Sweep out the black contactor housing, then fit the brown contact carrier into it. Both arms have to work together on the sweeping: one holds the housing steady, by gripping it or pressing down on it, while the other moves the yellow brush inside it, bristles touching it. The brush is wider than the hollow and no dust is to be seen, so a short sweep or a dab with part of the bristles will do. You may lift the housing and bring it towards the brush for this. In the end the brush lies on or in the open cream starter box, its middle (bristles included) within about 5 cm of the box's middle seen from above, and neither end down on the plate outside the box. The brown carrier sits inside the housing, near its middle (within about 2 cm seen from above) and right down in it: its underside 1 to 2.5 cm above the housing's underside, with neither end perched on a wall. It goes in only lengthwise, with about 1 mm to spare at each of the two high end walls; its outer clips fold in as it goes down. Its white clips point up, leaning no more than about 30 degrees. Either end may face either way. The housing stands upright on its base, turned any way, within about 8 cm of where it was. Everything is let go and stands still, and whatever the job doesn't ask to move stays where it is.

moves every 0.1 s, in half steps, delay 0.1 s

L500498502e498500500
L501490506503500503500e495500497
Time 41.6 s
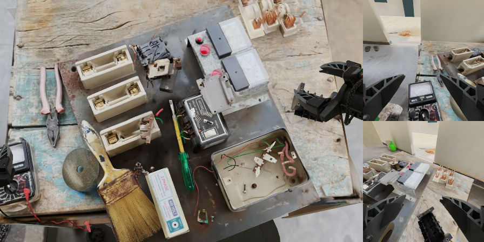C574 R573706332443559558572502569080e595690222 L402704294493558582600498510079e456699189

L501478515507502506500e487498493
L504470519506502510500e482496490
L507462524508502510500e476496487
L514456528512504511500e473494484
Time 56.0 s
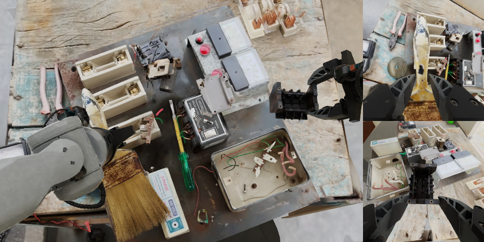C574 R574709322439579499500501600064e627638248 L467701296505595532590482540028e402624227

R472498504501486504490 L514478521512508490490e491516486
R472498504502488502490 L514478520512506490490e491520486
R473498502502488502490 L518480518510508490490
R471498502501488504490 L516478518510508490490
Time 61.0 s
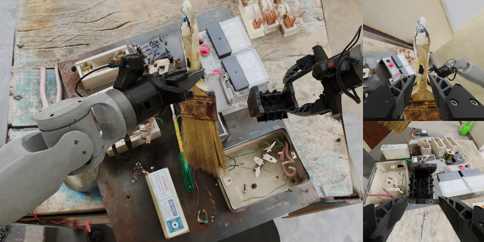C574 R562708323436576489482500598064e623627261 L513669323575535557561430463028e406641232

L545482520513512487490
L556474525516514483490e536536533
L547480519513510487490e533534526
L545482518512510484490
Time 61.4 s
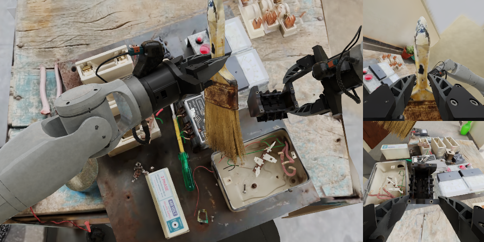C574 R562708323436576489482500598064e623627261 L523664327583520552549429450028e412646238

L554472524516514481490
L547480521513512487490
L544482522513510487490
L554474524518514484490
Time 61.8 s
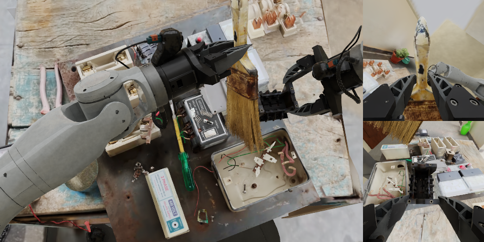C574 R562708323436576489482500598064e623627261 L533659331589506545536430438028e420650244

L549480521514512485490
L546482525514510485490e557524529
L554476526518512484490
L545480520511510486490
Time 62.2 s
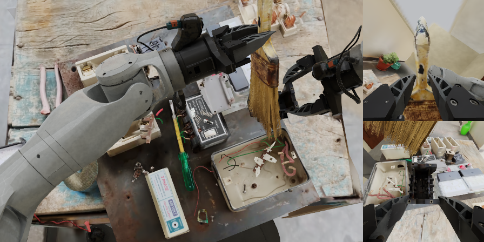C574 R562708323436576489482500598064e623627261 L543653335593490536522435427028e431653251

L533502520508508490490
L531516519511508488490
L522548511506504493490
L505572507
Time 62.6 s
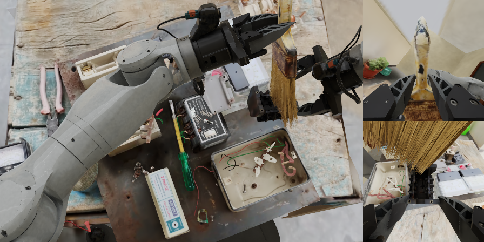C574 R562708323436576489482500598064e623627261 L551653338594479528511440420028e443656255

L498554502
L502544498
L502546498
L502558498
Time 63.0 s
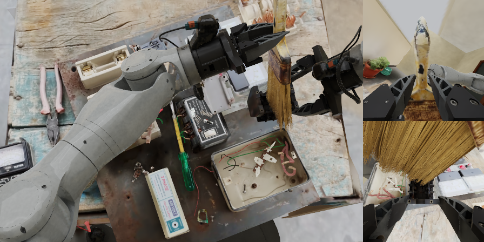C574 R562708323436576489482500598064e623627261 L550663339594479529511441420028e447659255

L504554499
L493530496e506520491
L479510493e484514488
L466496495
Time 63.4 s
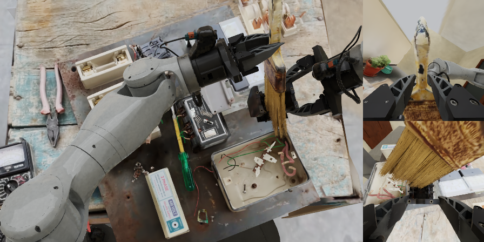C574 R562708323436576488482500598064e623627261 L549671338594480529511440420028e449662254

L469498491
L497502497
L522506503
L536508504
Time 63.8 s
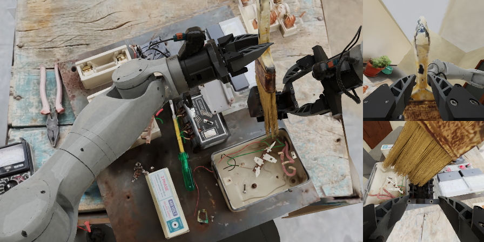C574 R562708323435576488482500598064e623627261 L546670338593479529511440421028e446663253

L534510503
L520508502
L498504498
L487502495
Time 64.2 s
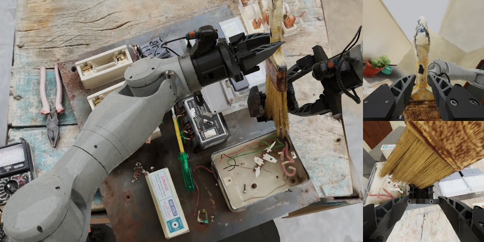C574 R562708323435576488482500598064e623627261 L551671339594479529511440421028e450663254

L483500494
L491500496
L492500498
L492500498
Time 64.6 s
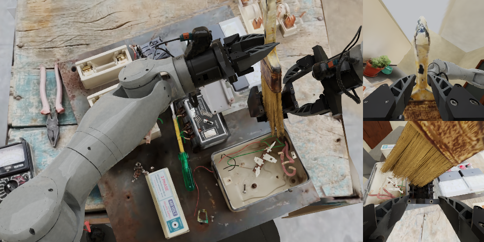C574 R562708323436576488482500598064e623627261 L548671338593479529511440421028e448663253

L490498498
L491498496
L489498495
L492500498
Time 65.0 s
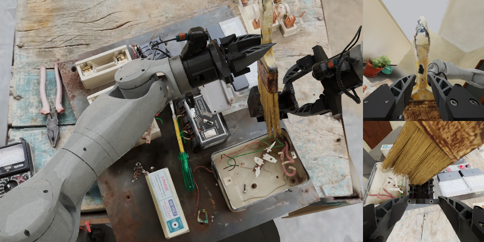C574 R562708323436576488482500598064e623627261 L546670338594479529511440421028e446663253

hold
hold
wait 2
L506490501
L512480503
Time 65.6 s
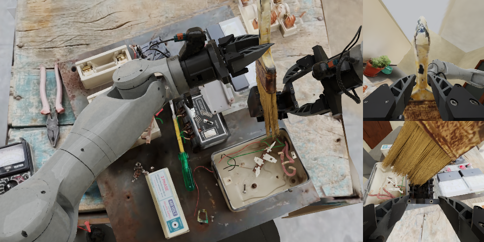C574 R562708323436576489482500598064e623627261 L545670338594479529511440421028e445663253

L514470501
L516468502
L516468500
L515472499
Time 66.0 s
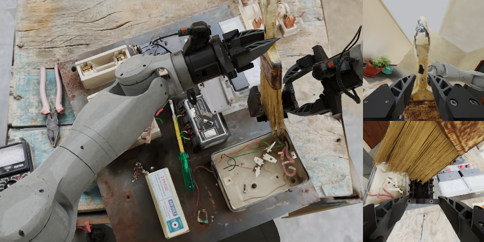C574 R562708323435576489482499598064e623627261 L547666338594480529512440421028e445661253

L513470499
L510468500
L510464500
L510466500
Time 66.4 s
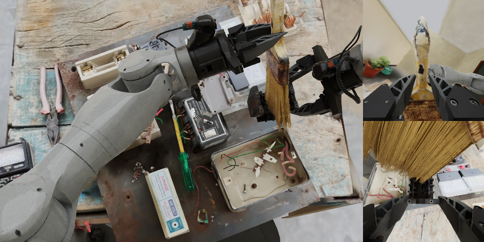C574 R562708323435576489482499598064e623627261 L549661338594480529512440421028e445660254

L508466500
L508468500
R511502507500502498490 L501474496500500502490
R520504513501504496490 L493480492497498505490
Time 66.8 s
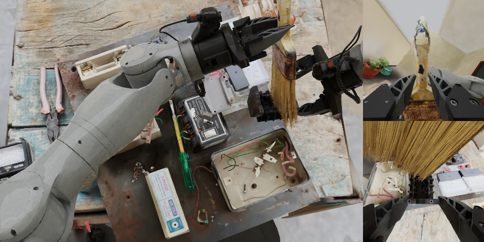C574 R562708323436576489482499598064e623627261 L551655338594480529512440421028e444658255

R525504516499504494490 L490480490496496507490
R525504516 L493478486496498507490
R526504514499502496490 L495478487496498507490
R528506512499504494490 L492478488496498507490
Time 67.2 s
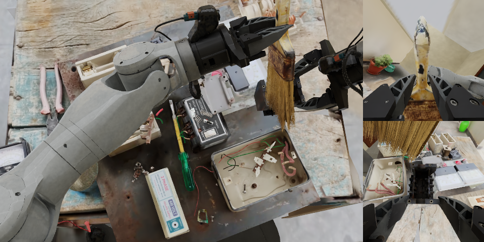C574 R567709327437577491485500599064e622626263 L549653337594487532517438424028e438656254

R526506514501504494490 L492478488496498507490
R522504513 L494482490496498507490e483500492
R522504513499502496490 L492492488496498507490e484504490
R526506514499504496490 L489502487497496505490
